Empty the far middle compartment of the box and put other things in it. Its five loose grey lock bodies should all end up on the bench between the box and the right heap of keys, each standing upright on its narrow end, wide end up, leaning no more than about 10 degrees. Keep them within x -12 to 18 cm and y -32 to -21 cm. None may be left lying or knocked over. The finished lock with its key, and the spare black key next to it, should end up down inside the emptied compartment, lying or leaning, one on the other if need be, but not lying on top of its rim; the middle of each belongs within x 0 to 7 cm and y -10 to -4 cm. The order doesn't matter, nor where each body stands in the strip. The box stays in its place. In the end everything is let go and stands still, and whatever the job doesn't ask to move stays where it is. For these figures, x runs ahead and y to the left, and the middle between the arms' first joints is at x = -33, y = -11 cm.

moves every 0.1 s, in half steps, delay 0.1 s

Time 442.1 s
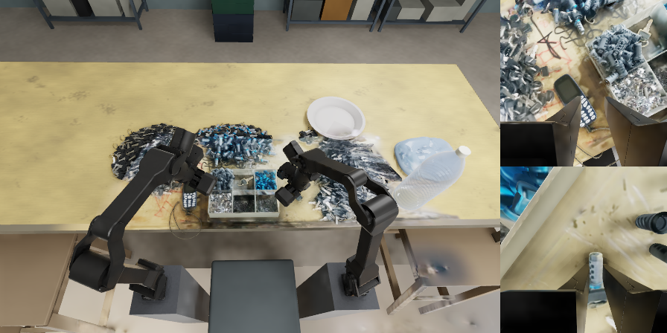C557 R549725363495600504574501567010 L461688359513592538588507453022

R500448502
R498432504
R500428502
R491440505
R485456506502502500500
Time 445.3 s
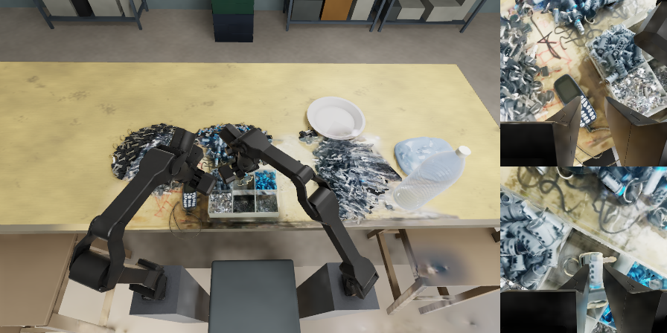C557 R501711378493598519587497549010 L461688359513592538588507453022

R500524500
R500538500498502498500
R498544500
R500540498496500498500
R500532500
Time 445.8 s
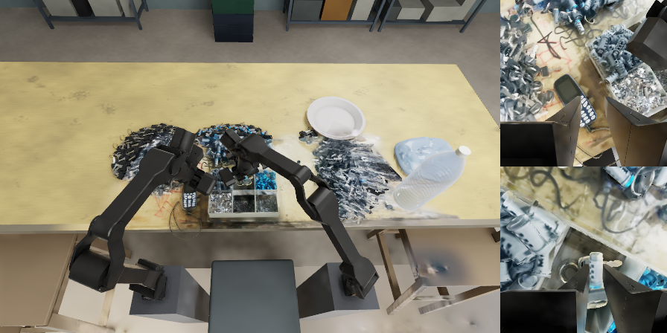C557 R501718378494598518588496548010 L461688359513592538588507453022

R500516500
R500508500
R500502502500500500511
R500502500500502500511
R498500500500500500507
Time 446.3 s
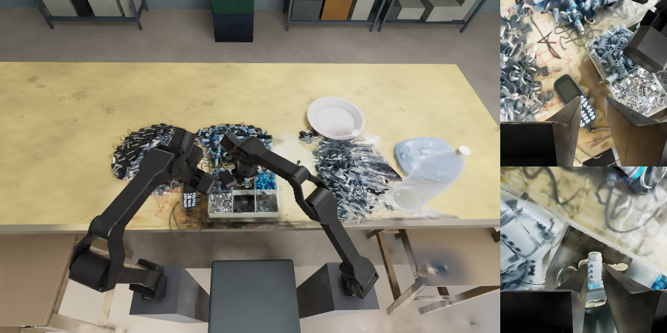C557 R501721378495598517588496548018 L461688359513592538588507453022

hold
R500498500
R500494500
R500470500502500502500
R500448500504500502500
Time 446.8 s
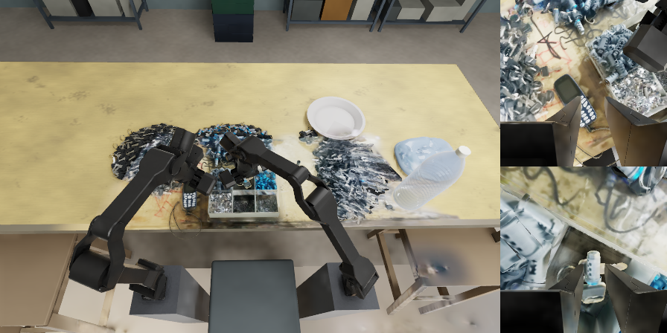C557 R501720378495598517588496548020 L461688359513592538588507453022

R506438499504502504500
R512442497504504504500
R544456487504510504505
R573464478504514504505
R600468469504520504509
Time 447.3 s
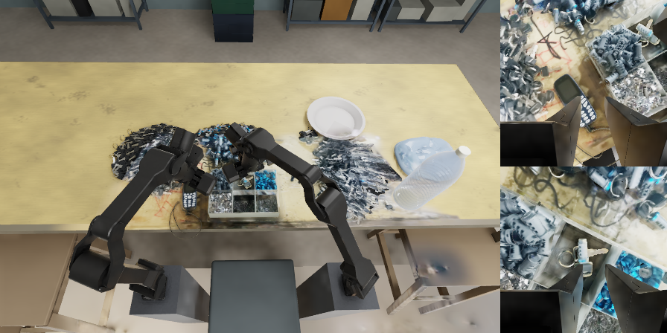C557 R507707376492598520589498545023 L461688359513592538588507453022

R610462466504522504505
R615462464503524506508
R615462464503524506505
R617464462503524506509
R616462464503524506506
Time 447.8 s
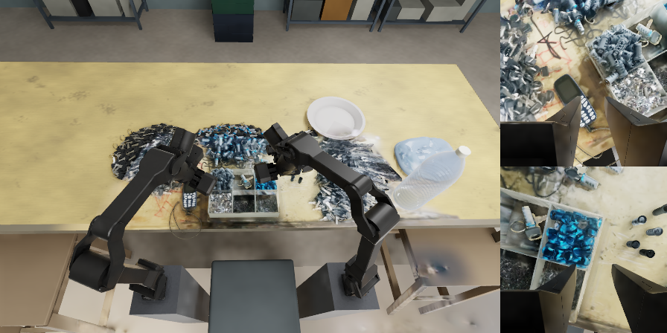C557 R535697367492596525597501526035 L461688359513592538588507453022

R616462464503524506509
R615462462503522506506
R602468467503520506507
R590470471503518506500
R556480482504510504500
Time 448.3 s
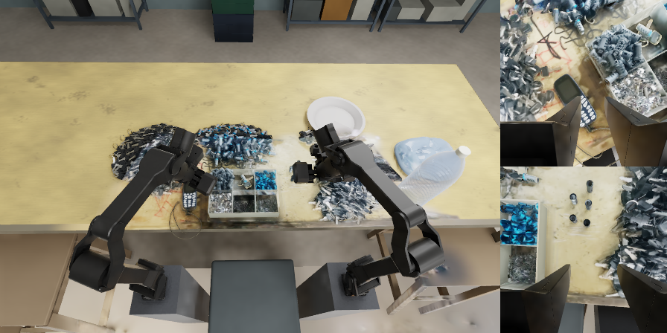C557 R562687359492595530600507506046 L461688359513592538588507453022

R529490489502504502500
R509498495
hold
hold
hold
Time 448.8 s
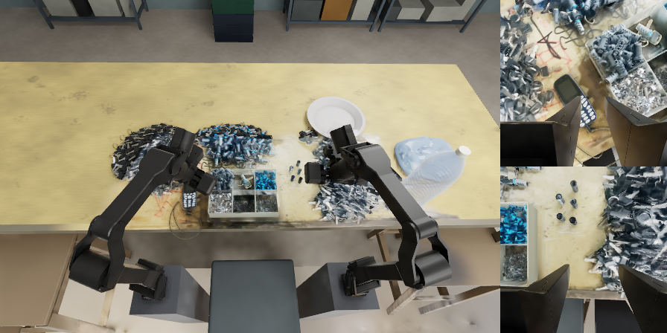C557 R568685357491595531600508503047 L461688359513592538588507453022

hold
hold
hold
hold
hold
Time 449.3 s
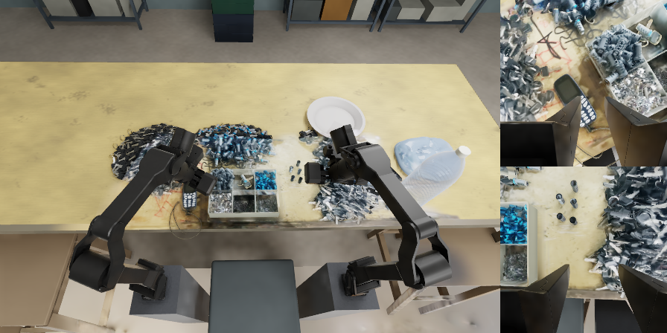C557 R568685357491595531600508503047 L461688359513592538588507453022

hold
hold
hold
hold
hold
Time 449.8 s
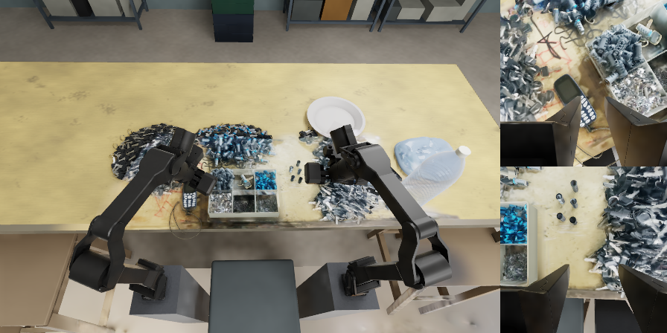C557 R568685357491595531600508503047 L461688359513592538588507453022

done
